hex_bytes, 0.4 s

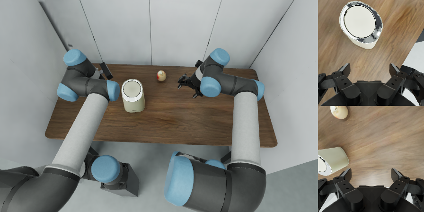R 155 783 536, -33 94 6, 86 32 -38, 85. L -255 787 525, 24 97 6, 49 -6 -87, 85. Camera 1010, 1 87 50, 100 -1 0

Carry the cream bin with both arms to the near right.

91656DC89A986C55390057B8668B37758A42A3F003
